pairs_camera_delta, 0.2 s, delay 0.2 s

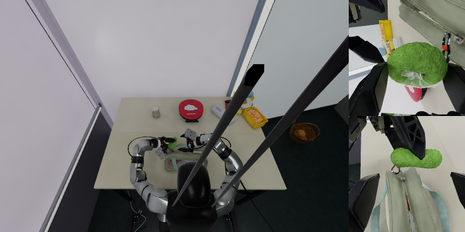R 37 153 877, -86 16 49, 21 -76 62, 81. L -14 161 904, 84 9 54, -47 63 62, 58. Camera 1042, -2 -62 -78

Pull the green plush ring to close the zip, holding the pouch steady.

R: position x=-22 y=+2 z=+15 rotation rx=+0.1 ry=+0.2 rz=+0.0 grip=+1 | L: position x=+0 y=+0 z=+0 rotation rx=+0.1 ry=+0.1 rz=-0.1 grip=-6
